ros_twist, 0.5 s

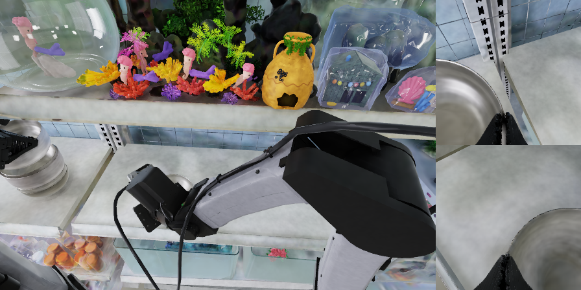R 236 143 63, 58 50 -65, 66 -75 2, 2. L 317 408 198, 75 -37 -54, -46 -89 -2, 6. Camera -83 -4 555, 73 -5 -68, -5 -100 2

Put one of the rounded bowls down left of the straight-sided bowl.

right_twist: {linear: {x: 0.001, y: 0.000, z: 0.000}, angular: {x: 0.01, y: 0.00, z: 0.01}}
right_gripper: {position: 0.000}
left_twist: {linear: {x: 0.000, y: 0.000, z: 0.000}, angular: {x: 0.00, y: 0.00, z: 0.00}}
left_gripper: {position: 0.000}
